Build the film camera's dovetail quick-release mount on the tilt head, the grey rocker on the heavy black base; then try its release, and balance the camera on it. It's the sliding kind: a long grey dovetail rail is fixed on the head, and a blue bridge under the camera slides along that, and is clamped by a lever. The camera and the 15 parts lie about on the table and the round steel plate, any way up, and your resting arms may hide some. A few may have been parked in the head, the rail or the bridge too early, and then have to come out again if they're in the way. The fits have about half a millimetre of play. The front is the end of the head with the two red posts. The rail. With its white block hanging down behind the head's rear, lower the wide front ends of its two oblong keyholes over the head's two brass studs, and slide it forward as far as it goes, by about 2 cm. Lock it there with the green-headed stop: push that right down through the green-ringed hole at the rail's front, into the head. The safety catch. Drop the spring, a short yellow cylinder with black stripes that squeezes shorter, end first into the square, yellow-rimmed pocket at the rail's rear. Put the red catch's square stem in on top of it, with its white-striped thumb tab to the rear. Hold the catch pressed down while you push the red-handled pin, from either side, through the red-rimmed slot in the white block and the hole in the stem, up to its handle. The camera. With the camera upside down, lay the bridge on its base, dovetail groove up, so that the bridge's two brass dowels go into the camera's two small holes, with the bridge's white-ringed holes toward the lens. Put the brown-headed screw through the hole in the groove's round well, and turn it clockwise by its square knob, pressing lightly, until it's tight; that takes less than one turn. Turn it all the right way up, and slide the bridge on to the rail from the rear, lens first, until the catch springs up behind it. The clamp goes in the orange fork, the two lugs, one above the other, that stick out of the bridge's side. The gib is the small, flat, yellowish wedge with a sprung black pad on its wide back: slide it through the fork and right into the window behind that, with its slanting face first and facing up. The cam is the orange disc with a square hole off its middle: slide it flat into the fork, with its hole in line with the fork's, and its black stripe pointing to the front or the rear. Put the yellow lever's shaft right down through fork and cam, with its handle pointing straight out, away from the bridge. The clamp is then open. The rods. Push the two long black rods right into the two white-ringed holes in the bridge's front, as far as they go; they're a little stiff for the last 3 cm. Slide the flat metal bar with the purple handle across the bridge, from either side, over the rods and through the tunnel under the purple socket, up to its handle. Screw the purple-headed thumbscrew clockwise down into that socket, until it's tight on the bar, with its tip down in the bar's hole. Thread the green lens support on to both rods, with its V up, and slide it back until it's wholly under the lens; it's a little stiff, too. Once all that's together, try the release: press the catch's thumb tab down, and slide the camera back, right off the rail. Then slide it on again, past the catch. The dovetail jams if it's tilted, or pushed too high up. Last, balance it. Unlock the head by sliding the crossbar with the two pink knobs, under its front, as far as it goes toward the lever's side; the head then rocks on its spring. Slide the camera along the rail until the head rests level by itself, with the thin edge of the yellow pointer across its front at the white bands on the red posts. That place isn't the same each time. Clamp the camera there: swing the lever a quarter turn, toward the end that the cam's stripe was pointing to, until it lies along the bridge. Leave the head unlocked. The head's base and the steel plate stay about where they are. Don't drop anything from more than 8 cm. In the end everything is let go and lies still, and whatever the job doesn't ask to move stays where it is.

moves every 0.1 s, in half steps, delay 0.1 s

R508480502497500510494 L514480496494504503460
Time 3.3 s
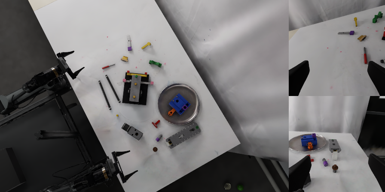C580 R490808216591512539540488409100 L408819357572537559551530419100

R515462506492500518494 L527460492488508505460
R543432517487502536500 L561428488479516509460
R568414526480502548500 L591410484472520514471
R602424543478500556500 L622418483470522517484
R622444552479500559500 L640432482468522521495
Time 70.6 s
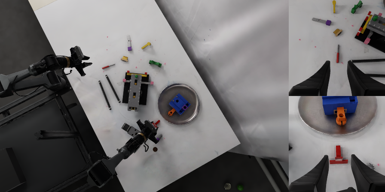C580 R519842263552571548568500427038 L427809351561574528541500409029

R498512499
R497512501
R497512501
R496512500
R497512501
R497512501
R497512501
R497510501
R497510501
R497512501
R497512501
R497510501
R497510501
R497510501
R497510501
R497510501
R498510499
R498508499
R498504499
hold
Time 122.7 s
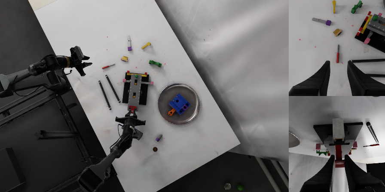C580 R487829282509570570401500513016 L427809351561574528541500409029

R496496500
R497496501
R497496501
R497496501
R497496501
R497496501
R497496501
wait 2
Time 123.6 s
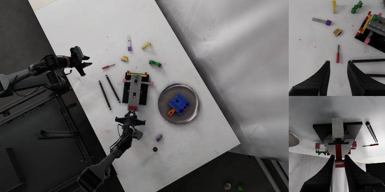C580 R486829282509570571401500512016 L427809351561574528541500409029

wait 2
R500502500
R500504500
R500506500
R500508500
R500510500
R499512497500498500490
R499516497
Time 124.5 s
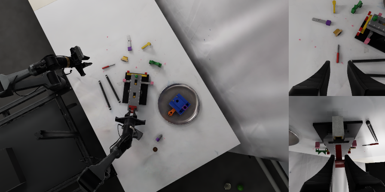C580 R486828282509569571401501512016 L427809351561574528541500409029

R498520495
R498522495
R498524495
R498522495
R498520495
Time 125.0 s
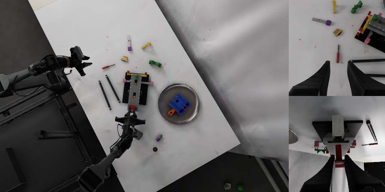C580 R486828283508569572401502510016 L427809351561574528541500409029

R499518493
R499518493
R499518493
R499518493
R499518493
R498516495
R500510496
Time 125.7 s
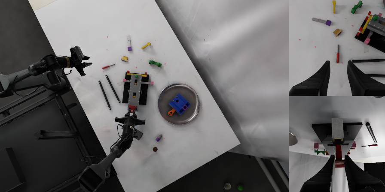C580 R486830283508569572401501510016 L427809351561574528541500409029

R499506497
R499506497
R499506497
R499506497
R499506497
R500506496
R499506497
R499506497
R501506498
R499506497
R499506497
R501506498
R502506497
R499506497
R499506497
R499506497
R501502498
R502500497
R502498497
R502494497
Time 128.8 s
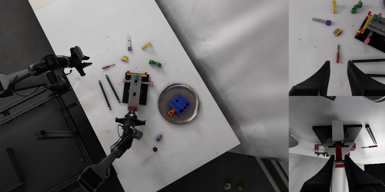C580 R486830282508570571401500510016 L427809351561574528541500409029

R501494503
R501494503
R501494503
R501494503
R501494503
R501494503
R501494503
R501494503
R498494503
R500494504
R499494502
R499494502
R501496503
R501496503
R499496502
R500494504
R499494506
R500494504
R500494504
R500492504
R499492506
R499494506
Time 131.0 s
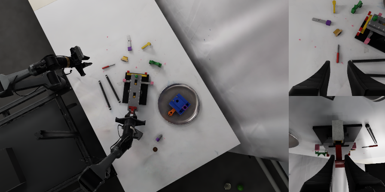C580 R486830281508570571401500511016 L427809351561574528541500409029

R499492506
R502492505
R502492505
R499492506
R499492506
R499492506
R502492505
R502492505
R499492506
R499492506
R499492506
R502492505
R502492505
R499492506
R499492506
R499492506
R502492505
R502492505
R502494505
R500494504
R500494504
R500494504
R500494504
R500494504
R500494504
R500494504
R500494504
R500494504
R500494504
R500496504
R501496503
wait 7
R499502502
R499504502
R499506502
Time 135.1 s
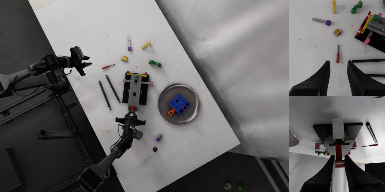C580 R487829282508570571401500511016 L427809351561574528541500409029

R498508499
R498510499
R498514499
R497516496
R497518496
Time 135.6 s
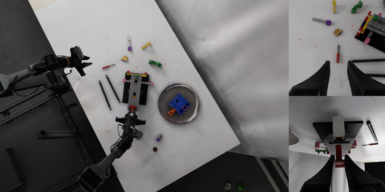C580 R487828283508569572401501511016 L427809351561574528541500409029

R497520494
R497520494
R497520494
R498520495
R498520495
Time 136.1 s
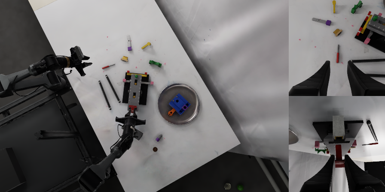C580 R487829283508568572401501511016 L427809351561574528541500409029

R498516495
R500512496
R500512496
R500512496
R499512497
R500512496
R500512496
R500512496
R500512496
R500512496
R499510497
R501508498
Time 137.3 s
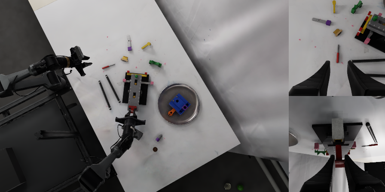C580 R486830282508569572401500511016 L427809351561574528541500409029

R501508498
R501508498
R501508498
R499508497
R499506497
R499506497
R499506497
R499506497
R499504497
R499502497
R499500497
R499498497
R499496497
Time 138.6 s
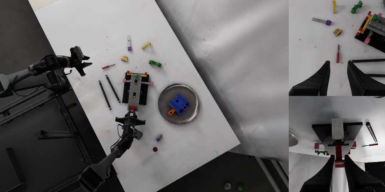C580 R486830282508569572401500511016 L427809351561574528541500409029

R502494497
R499494497
R499494497
R501494498
R501496498
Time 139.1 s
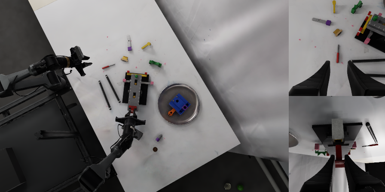C580 R486830282508570571401499511016 L427809351561574528541500409029

R501494498
R501494498
R501496498
R501494498
R501494498
R501494498
R501494498
R501494498
R501494498
R501494498
R501496498
R500496500
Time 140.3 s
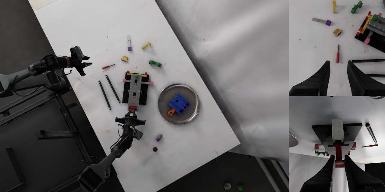C580 R486830282508570571401500511016 L427809351561574528541500409029

R500494500
R499494502
R499494502
R499494502
R502494501
R502494501
R502494501
R499494502
R499494502
R499494502
R502494501
R502494501
R500494500
R499494502
R499494502
R502494501
R502494501
R500494500
R499494502
R499494502
R500494500
R502494501
R502494501
R499494502
R499494502
R499494502
R502494501
R502494501
R502496501
R499496502
R499496502
R502496501
R502496501
R502496501
R499496502
R500496500
R502496501
R502496501
R499496502
R499498502
R500500500
R502502501
R502502501
R502504501
R502506501
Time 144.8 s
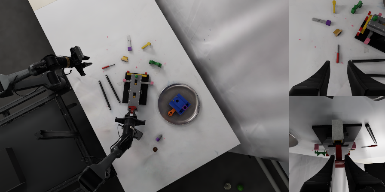C580 R486830282508570571401500510016 L427809351561574528541500409029

R502508501
R502508501
R502508501
R502508501
R503508499
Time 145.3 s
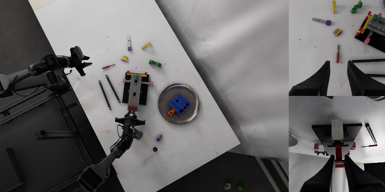C580 R486830282508569572401501510016 L427809351561574528541500409029

R503508499
R503508499
R502508501
R502508501
R502508501
R503508499
R503508499
R502508501
R502508501
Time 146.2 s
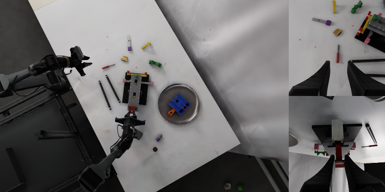C580 R486830282508569572401501510016 L427809351561574528541500409029

R502508501
R503508499
R503508499
R502508501
R502508501
R503506499
R503506499
R502508501
R502508501
R502508501
R503508499
R503508499
R503506499
R499500502500500500490
R496496503
R497490501
R499484502
R499482502
R500482504
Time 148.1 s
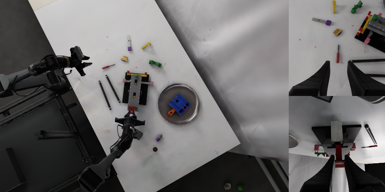C580 R486830281508570571401500511016 L427809351561574528541500409029

R501484507
R501486507
R501486507
R499486506
R501486507
R501486507
R501486507
R499486506
R499486506
R499486506
R501486507
R501486507
R502486505
R500488504
R499488506
R500488504
R502486505
R502488505
R500488504
R500488504
R502488505
R502488505
R502486505
R502490505
R502492505
R502494505
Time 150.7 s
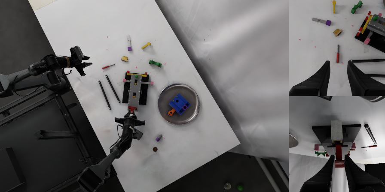C580 R486830281508571570401500511016 L427809351561574528541500409029

R502498505
R501502503
R502504501500498500490
R503508499
R502510501
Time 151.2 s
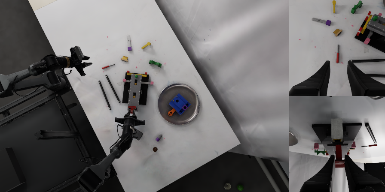C580 R486830282508570571401501510016 L427809351561574528541500409029

R502510501
R502510501498500499490
R501508498
R503506499
R500504500
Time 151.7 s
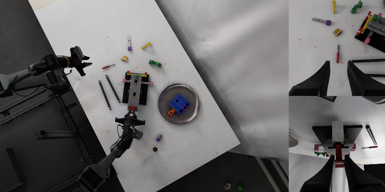C580 R486831282508570571401502510016 L427809351561574528541500409029

R500504500
hold
hold
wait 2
R500504500
R500506500
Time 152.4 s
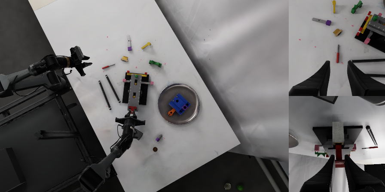C580 R486831282508570571401502510016 L427809351561574528541500409029

R500506500
R500508500
R502508501
R503508499
R501506498
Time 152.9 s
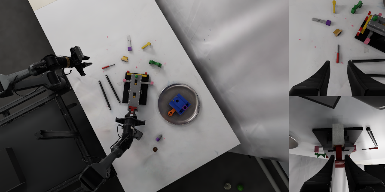C580 R486833282508570571401501510016 L427809351561574528541500409029

R501506498
R499508497
R499510497
R499510497
R499512497
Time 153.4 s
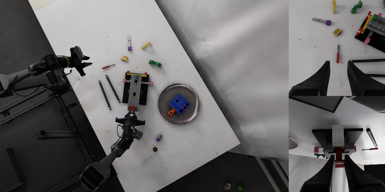C580 R486834282508570571401502510016 L427809351561574528541500409029

R499512497
R499514497
R499514497
R499514497
R499514497
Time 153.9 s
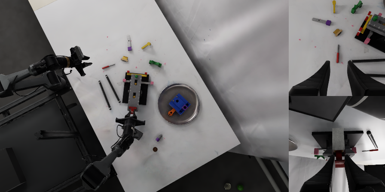C580 R486836282508570571401502510016 L427809351561574528541500409029

R498514499
R498510499
R499508497
R499504497
R501504498
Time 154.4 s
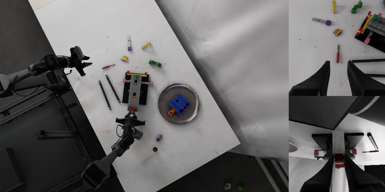C580 R486837282508570571401502510016 L427809351561574528541500409029

R499504497
R499504497
R499504497
hold
R499504497
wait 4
R498502499499498502515 L504514518505494498500
R498502499499498502515 L507526536508490498500
R498502499499498502511 L516554557517486494500
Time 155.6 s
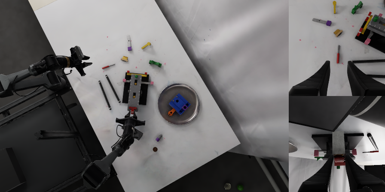C580 R486838281508570571401502510024 L428809352561573529542501409029

L520578571524486490500
R499480486 L524604548518496487500
R499462470 L524616518512508486500
R502436476507492492470 L517618477498518492500
R506418490508482482470 L509614450486524497500
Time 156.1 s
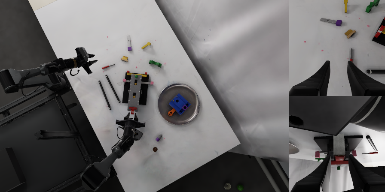C580 R486836278508572569401502510023 L431829360563567539546508411029

R499418518502450464484 L502596446481520505500
R495422543495424451500 L498580451478516511500
R491446545481406444500 L508562477486508508500
R489472537469400441500 L523554492493504505500
R494508515455404445500 L521532500
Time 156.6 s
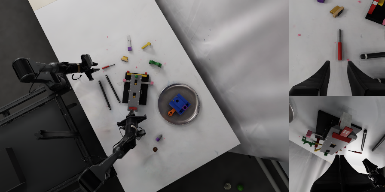C580 R487824283499573568409527469000 L432847353563574524536500407029

R503530499447410448500 L514512503
R503550486458436465500 L508502502
R499560481469460483500 L505500498
R498540487483482493500 L504500500
R498514495493492496500
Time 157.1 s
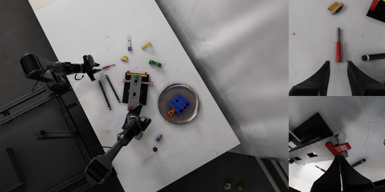C580 R486832282491590542443530424000 L433850353563574524535500406029

hold
R500496500
R502496501
R502494501
R502494501
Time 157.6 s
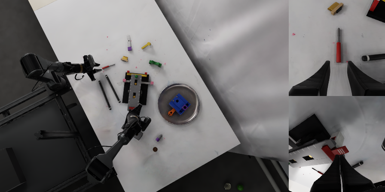C580 R486834282490591540444529422000 L434850353563574524535500406029

R502494501
R502494501
R502494501
R501494503
R501494503
R501494503
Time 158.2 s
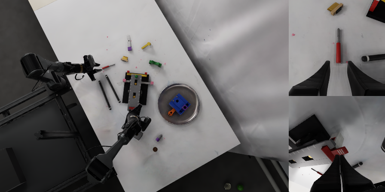C580 R486834282491591540445529422000 L434850353563574524535500406029

R501494503
R501494503
R501494503
R501494503
R501494503
R501494503
R501494503
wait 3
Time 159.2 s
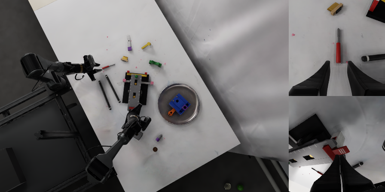C580 R486833282491591540445529422000 L434850353563574524535500406029

hold
L510510503
L519518506
L525520509502500497500
L518510508
L514508508
L510510506
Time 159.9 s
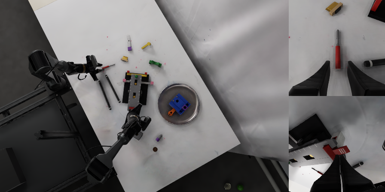C580 R486833282491591540445529422000 L437853354564573524535500406029

L510512506
L510512506
L513512505
L513512505
L507506504
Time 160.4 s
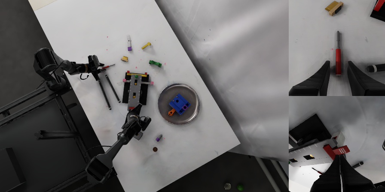C580 R486833282491591540445529422000 L440856355564573524534500406029

L503502504
hold
hold
hold
L499500502500498500471
L499500502500498500471
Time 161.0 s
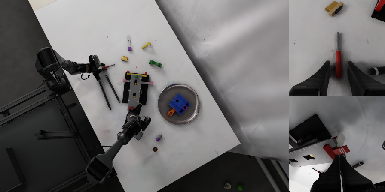C580 R486833282491591540445529422000 L440857356564573524535500406022

L499500502500500500485
L500500500500500500492
L500500500500500500492
L501500498500500500492
hold
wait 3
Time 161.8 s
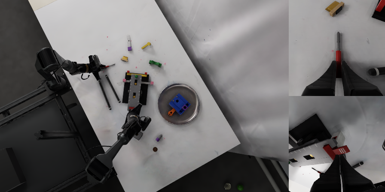C580 R486833282491591540445529422000 L440857356564573524535500406009

L497478501
L497456501
L520438488499504490492
L541434475496508482492
L559444430488518477492
L570454390479526477492
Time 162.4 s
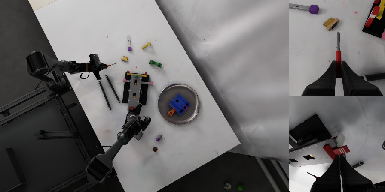C580 R486833282491591540445529422000 L445847353570568522532498405009

L560474355469532483492
L552482341464534487492
L533494333460534494492
L521504331458534502492
L505510331459532507492
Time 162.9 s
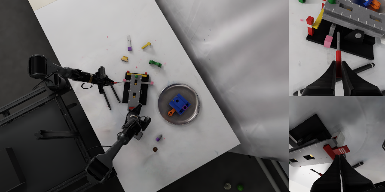C580 R486833282491591540445529422000 L456843323577563491509475404009

L497512333460532510492
L499510358466526511492
L505508379470520509492
L530502425481512505492
L553498463489504503492
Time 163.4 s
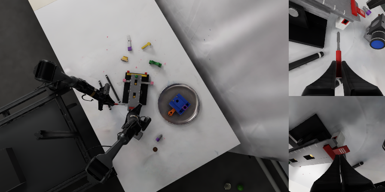C580 R486833282491591540445529422000 L457846293569562461493453412009

L543496489
L521502500
L502506505
L499506506
L499504506
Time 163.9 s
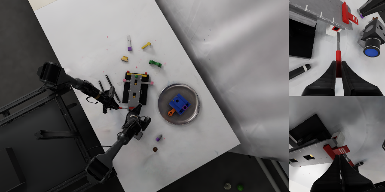C580 R486833282491591540445529422000 L464845289568560458491449414009

L499504506
L499504506
L499504506
L499504506
L499504506
L499504506
L499504506
L499504506
L498502503
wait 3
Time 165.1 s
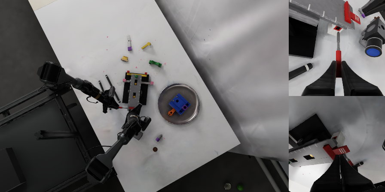C580 R486833282491591540445529422000 L463846290568561458492450414009

hold
R500510500
R500518500
R498524499
R499530497
